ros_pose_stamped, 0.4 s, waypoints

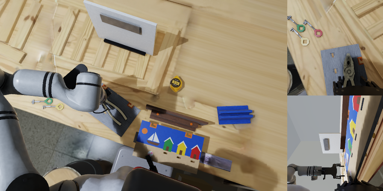R 111 12 54, 74 68 1, 2 -1 -100, 5. L 264 257 57, 8 15 -99, 89 -46 0, 54. Camera 173 51 794, 21 7 -97, 32 -95 0
right_pose: {position: {x: 0.1108, y: 0.0117, z: 0.0538}, orientation: {x: -0.646, y: 0.276, z: -0.292, w: 0.649}}
right_gripper: {position: 0.0049}
left_pose: {position: {x: 0.2636, y: 0.2568, z: 0.0571}, orientation: {x: -0.850, y: -0.519, z: -0.072, w: 0.044}}
left_gripper: {position: 0.0540}

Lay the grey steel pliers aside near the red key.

right_pose: {position: {x: 0.1108, y: 0.0117, z: 0.0539}, orientation: {x: -0.645, y: 0.276, z: -0.292, w: 0.649}}
right_gripper: {position: 0.0000}
left_pose: {position: {x: 0.2688, y: 0.2623, z: 0.0230}, orientation: {x: -0.860, y: -0.504, z: -0.072, w: 0.042}}
left_gripper: {position: 0.0542}
